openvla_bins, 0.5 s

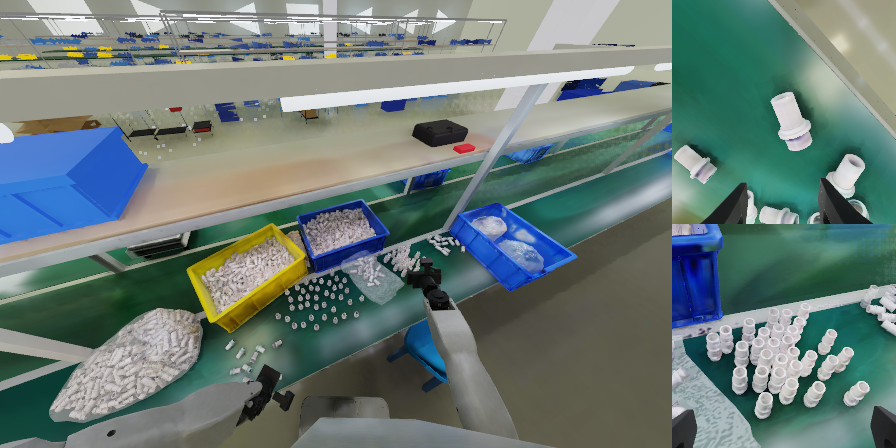R 374 204 848, 10 -34 94, 99 -9 -13, 89. L -243 576 701, -5 45 89, -42 80 -42, 36. Base. Camera 980, 1 -69 -72

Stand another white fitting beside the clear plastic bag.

128 128 128 128 128 128 252 94 147 121 115 114 196 103 128 128 128
